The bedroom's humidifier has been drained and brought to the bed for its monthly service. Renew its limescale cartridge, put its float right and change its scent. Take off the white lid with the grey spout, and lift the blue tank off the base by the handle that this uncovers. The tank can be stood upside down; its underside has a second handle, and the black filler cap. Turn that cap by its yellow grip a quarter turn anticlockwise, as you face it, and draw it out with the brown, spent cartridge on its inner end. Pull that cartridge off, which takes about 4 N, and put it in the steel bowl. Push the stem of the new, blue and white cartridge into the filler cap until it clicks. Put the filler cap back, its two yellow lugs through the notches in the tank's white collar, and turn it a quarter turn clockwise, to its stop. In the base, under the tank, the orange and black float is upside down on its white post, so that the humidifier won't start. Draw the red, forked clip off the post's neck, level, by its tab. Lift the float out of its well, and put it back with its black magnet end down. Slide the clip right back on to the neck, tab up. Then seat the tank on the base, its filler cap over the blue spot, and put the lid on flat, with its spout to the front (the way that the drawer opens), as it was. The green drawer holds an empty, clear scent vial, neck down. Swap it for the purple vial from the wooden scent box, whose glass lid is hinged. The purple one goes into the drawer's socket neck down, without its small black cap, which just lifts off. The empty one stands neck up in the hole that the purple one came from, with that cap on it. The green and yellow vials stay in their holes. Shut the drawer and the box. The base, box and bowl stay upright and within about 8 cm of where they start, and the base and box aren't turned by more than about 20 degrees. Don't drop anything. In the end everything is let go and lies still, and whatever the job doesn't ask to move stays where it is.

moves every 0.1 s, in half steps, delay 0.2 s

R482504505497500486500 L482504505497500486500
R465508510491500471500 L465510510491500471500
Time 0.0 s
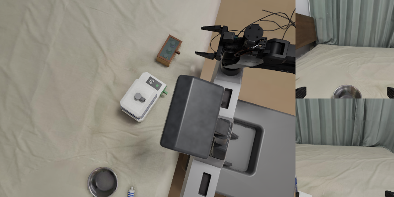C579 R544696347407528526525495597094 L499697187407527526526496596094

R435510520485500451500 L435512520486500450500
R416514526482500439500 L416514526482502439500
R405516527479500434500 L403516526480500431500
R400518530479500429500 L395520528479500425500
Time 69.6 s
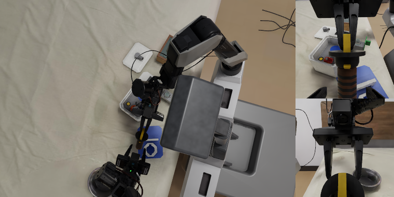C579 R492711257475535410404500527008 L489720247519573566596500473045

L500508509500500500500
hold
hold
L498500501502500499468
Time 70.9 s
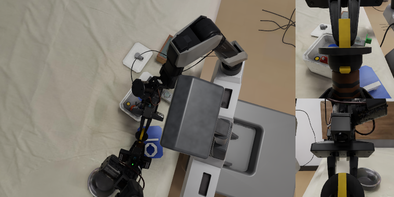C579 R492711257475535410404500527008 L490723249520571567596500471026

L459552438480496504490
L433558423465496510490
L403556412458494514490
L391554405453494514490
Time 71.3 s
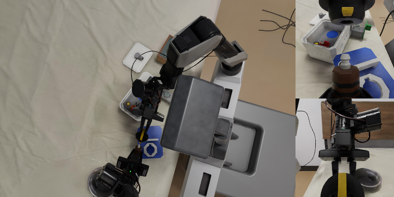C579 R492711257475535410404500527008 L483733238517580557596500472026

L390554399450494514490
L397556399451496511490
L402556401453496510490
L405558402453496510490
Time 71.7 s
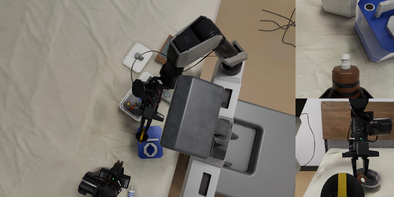C579 R492711257475535410404500527008 L463742219506596528596502473025

L431544424463498507490
L458532445474500503490
L483518473488500500490
L494508489
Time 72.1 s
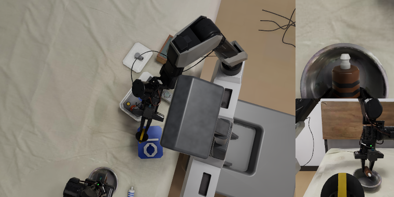C579 R492711257475535410404500527008 L449750204500600502596501473025

L500502496
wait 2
L501526493497500499490
L504552486498500496490
L507576487
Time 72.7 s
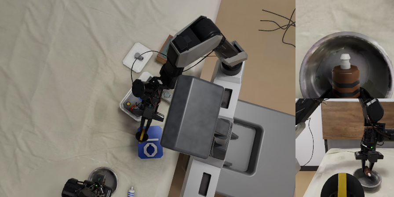C579 R492711257475535410404500527008 L447752203498600501596502474025

L510588490
L505568497
L504548498
L498520501500500500516
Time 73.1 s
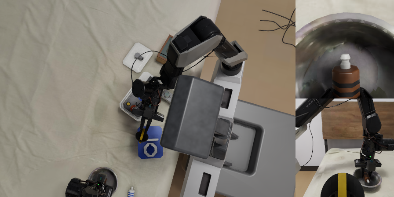C579 R492711257475535410404500527008 L448765201500600500596499474025

L495504503502500504516
L495498503502500504511
L498496501
hold
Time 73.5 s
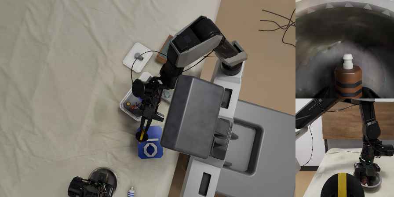C579 R492711257475535410404500527008 L447768201500600500596500474039

hold
hold
hold
hold
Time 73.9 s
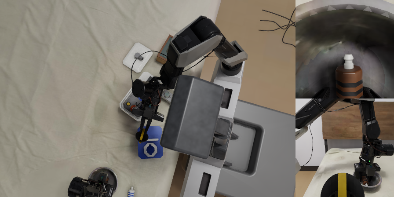C579 R492711257475535410404500527008 L447767202500600500596500474039

L496472500
L494444501499500503500
L490416503
L487402505501500506500
L499408498500498504500
L512418493499494503500
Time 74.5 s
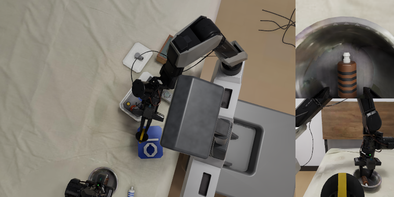C579 R492711257475535410404500527008 L447755201500600500596500474039

L536448482500492500500
L549472473499492498500
L587504455497490495500
L611524444499490494500
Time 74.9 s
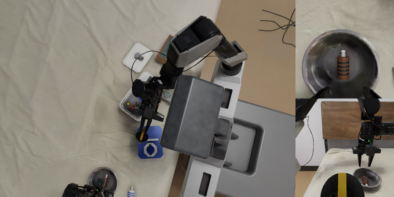C579 R492711257475535410404500527008 L453745199500600500597500477039

L625532436499488494506
L614530437499488498506
L572522456499492503500
L536514474501494506500
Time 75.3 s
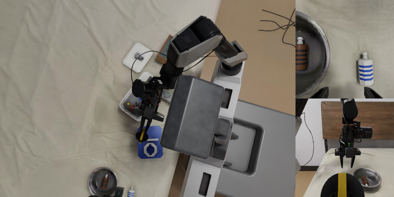C579 R492711257475535410404500527008 L474751188502600500599498484044

L504506491502498508500
L504502495
hold
hold
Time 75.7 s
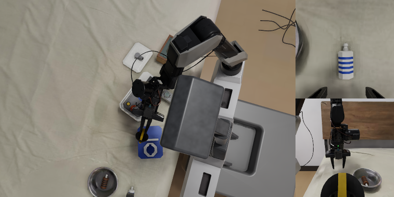C579 R492711257475535410404500527008 L479753184499600500599501486045

hold
L507522508499500498500
L510542515500500496500
L518568520498500492500
L520582519498500492500
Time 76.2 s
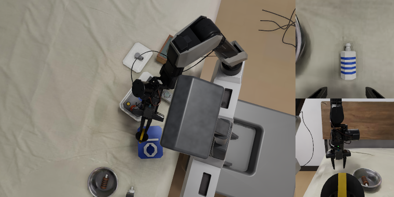C579 R492711257475535410404500527008 L478755185498600501599502487045

L516572512499500494500
L511554503
L502526499499500498500
L498508501
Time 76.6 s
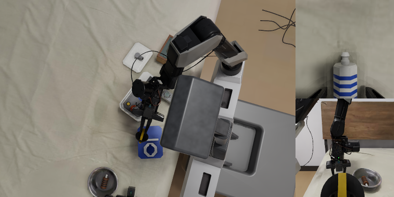C579 R492711257475535410404500527008 L479768188500600500599500487045

hold
hold
L498502501498500501468
L498502501498500501468
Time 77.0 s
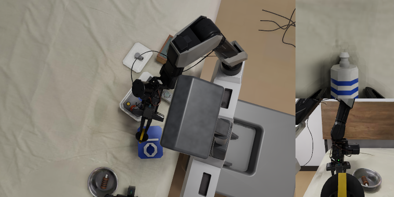C579 R492711257475535410404500527008 L479769188500600500599500487045

L501502502500500500480
L499500503500502500489
L499500503500500500489
L500500500500500500489
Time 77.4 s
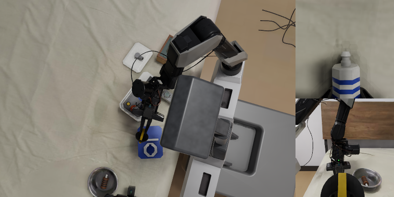C579 R492711257475535410404500527008 L479769187500600500599500488025

L500500500
hold
L497484499501500502490
L494466501
L492450507502500504490
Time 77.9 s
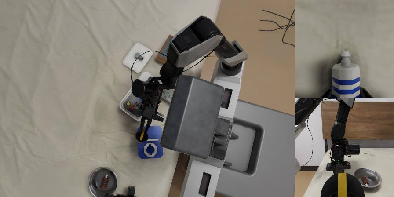C579 R492711257475535410404500527008 L480768188500600500599500488025

L490444510503500505490
L497450531513504502490
L502456554521506500490
L507446587532508496490
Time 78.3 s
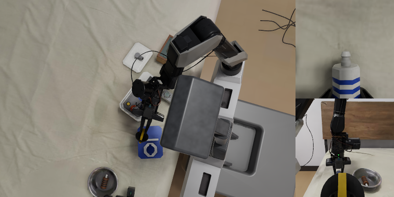C579 R492711257475535410404500527008 L479760190500600503599500487025

L512434612542510493490
L512426626547512495490
L517426626547512495490
L520428624546512493490
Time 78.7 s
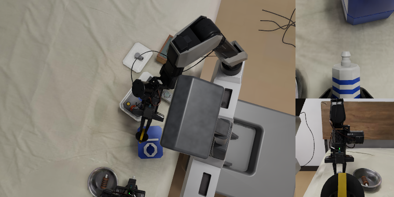C579 R492711257475535410404500527008 L482749209507596528598499482025

L522428623545512491490
L524430619545512491490
L524432615544512489490
L517446584528508494490
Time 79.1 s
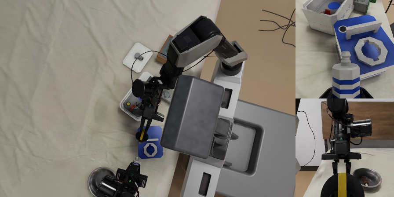C579 R492711257475535410404500527008 L486735233516582556597498475025

L509460554512504498490
L507478526
L503490510
hold
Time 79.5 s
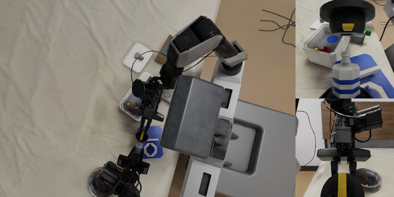C579 R492711257475535410404500527008 L488727245520573565596499472025

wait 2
L503494505504498500490
L506488511510498501490
L507480517508500502490
L506478519
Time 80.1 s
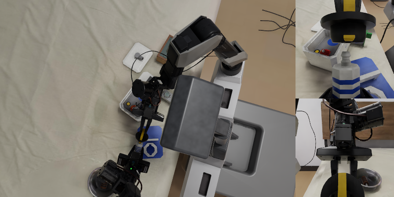C579 R492711257475535410404500527008 L488726246519571568596500473025

L504478520
L504482516
L503488510
L503490510
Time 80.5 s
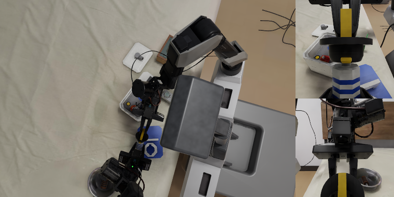C579 R492711257475535410404500527008 L489724249519572567596500474025

L503492505
L502494504
L502496504
L502496504
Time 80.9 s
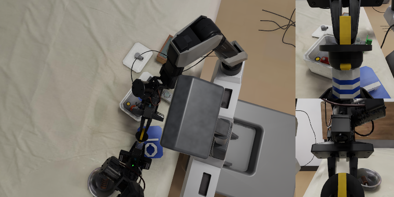C579 R492711257475534410404500527008 L490723249519571568596500473025

L501496502
L501496502
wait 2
R501500502 L501498502502500499520
L501498502502500499520
L499500498500498500514
L495504496
R503502489509496500493 L487482477499496503500
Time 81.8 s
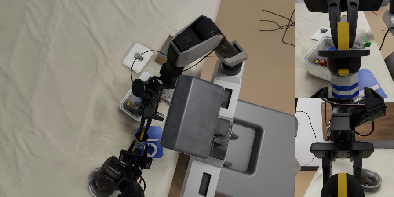C579 R492710257475534409404500527008 L490722250520569569596501472043

R505504479521492500493 L479462461
R510506460534484500493 L476444447494478501500
R515508448545480498493 L476442445486458499500
R523518442553478496493 L479460441477442496500
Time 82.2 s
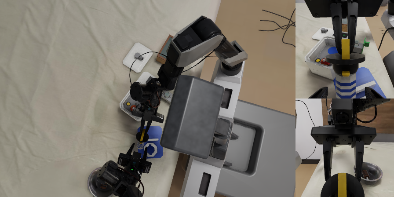C579 R492713255479548415403497523008 L488716245517571569597499477043

R527528442555476492493 L474480441475430496500
R530536442552476492493 L470496441472428495500
R529540445552478492493 L466500443474428494500
R527536462542482493493 L467502448473430492495
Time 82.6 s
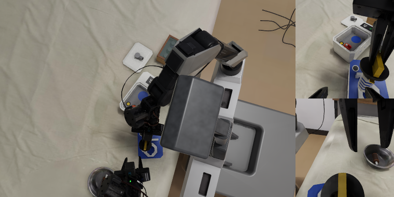C579 R496718246491577437400495509008 L482712233489582556597495526043

R525532475530486493493 L468504449473432492495
R519522497519492494493 L474504462478450494500
R510510506507496496493 L485506469484464495500
R506502506 L495508482491482496500
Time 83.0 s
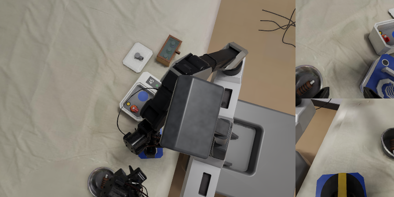C579 R500724242500590457400499499008 L475712223473591532574499567039

R502498504 L502506495496496497500
R500496500 L501504497
R500496500 L501504497
L501504497
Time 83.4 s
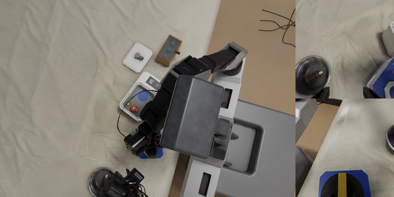C579 R501725243501591458400500498008 L474713221472592527569500573039

L501504497
L501504497
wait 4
R499508498500496500493
R498518496500492500493
R501528497
R504538503504498498493
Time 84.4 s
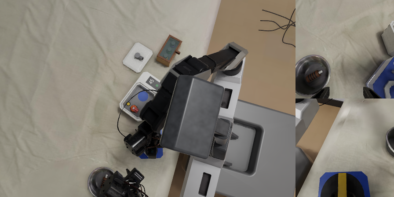C579 R501724242501590457400499495008 L475713221472592526569500573039

R506550506
R506560506504500498493
R502558504
R500548500
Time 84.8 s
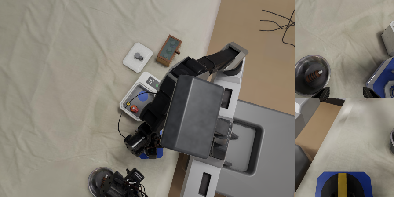C579 R501732242502590457400499494008 L475713221472592526569500573039

R499530498
R501516502
R501508502
R501506502
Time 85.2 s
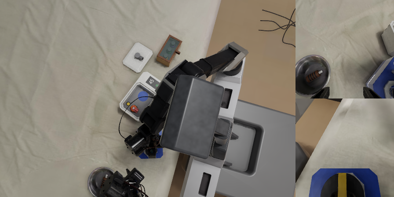C579 R501737242503591458400500494008 L475713221472592526569500573039

R501506502
R499504503
R499504503
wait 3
R501510502
R502518504
R501524502
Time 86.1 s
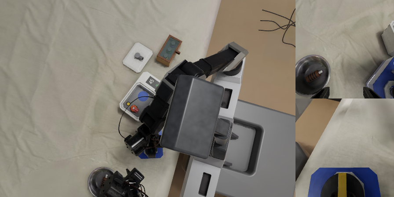C579 R501738242503591458400500494008 L475713221472592526569500573039

R500524500
R497526499
R500528500502502499493
R499518498
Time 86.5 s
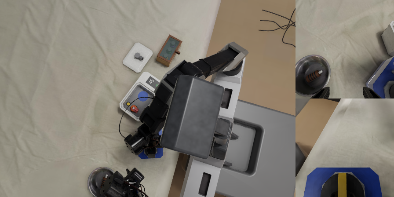C579 R500741242502591458400500494008 L475713221472592526569500573039

R500510500
R500506500
R500506500
R500506500
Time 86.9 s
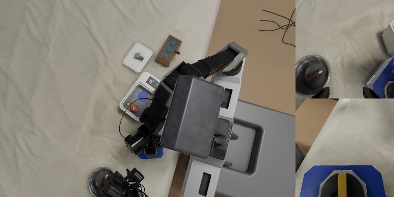C579 R500743242502591458400500494008 L475713221472592526569500573039

R500506500
R500506500
R500506500
R505506502500516500493
R508506502502534499493
R509506504504550500493
R509506504504558498493
R509506504503562501493
R506506503503562501493
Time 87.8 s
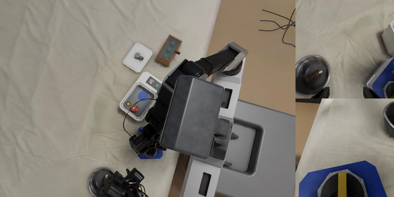C579 R500743241488590458404501528008 L475713221472592526569500573039

R506506503502560499493
R505504502502560499493
R504504503502562499493
R503504501503562501493
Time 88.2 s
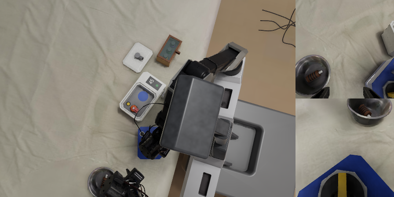C579 R499743241471590467427501568008 L475713221472592526569500573039

R502504499502562499493
R502504499502562499493
R502504499502560499493
R503502496502560499493
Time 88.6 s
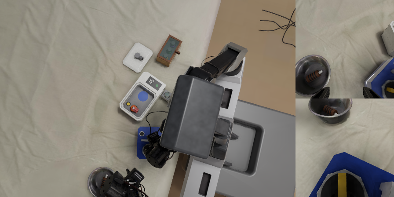C579 R498743241459590483467502594008 L475713221472592526569500573039

R508504502504550498493
R509508509505540497493
R508506507504520495493
R509506504505502497493
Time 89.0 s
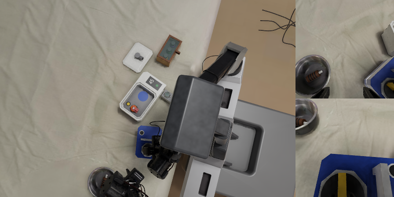C579 R498743242456590500506503600008 L475713221472592526569500573039

R509504504
R509504504
R509504504
R509504504
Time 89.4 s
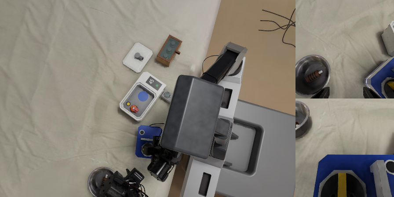C579 R498743242456590502508502600008 L475713221472592526569500573039

R509504504
R507504505
R505504504
R505504504
R505504504501500497521
R505502502501500497521
R500500500500500500516
R496500497
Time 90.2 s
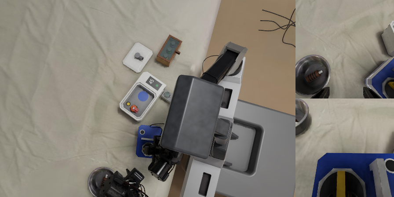C579 R500743243457590503506500600024 L475713221472592526569500573039

R506470494
R518442492496502502500
R532412501488502502500 L518508524500502500500
R539388504477502504500 L535516547499504498500
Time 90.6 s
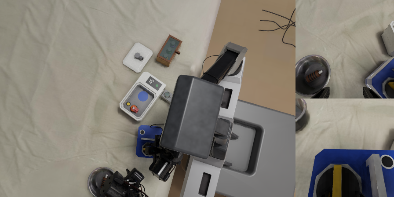C579 R502743245460591506507497600027 L475713221472592526569500573039

R537406542473504501500 L566530582500510496500
R531436569473506501500 L582540603501512497500
R530470613472508499500 L590544615499514498500
R524488640470510499500 L589546613498512496500
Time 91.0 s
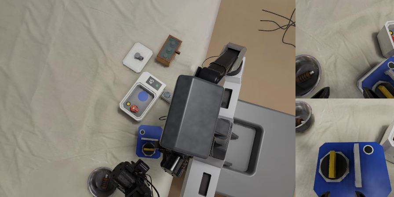C579 R512731251462592495507508599027 L482717233472592526568500574039

R518492650467512502506 L585546613498510496500
R516490644463514504506 L581544615497508499500
R514488638465516503505 L583544614498506501500
R513490636465518503500 L585546613500506500500
